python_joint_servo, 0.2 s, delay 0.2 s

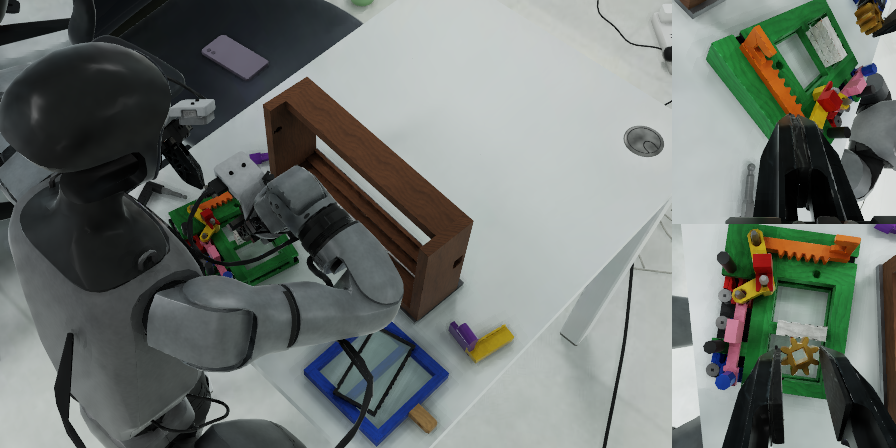R joints -68 -30 57 -21 68 72 -2, 208 46 83, 6 50 -86, 99 -11 0, 24. L joints -29 76 -39 8 -54 30 -63, 216 172 58, 1 -78 -62, -70 -44 55, 0. Camera -168 -475 1054, 40 38 -84, 69 -72 0
right.servo_j([-1.187, -0.525, 1.002, -0.359, 1.183, 1.255, -0.038])
right.gripper.move(0.024)
left.servo_j([-0.505, 1.332, -0.674, 0.139, -0.948, 0.531, -1.103])
left.gripper.move(0.000)

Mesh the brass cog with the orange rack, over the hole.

right.servo_j([-1.100, -0.218, 0.787, -0.118, 1.616, 1.383, -0.784])
right.gripper.move(0.000)
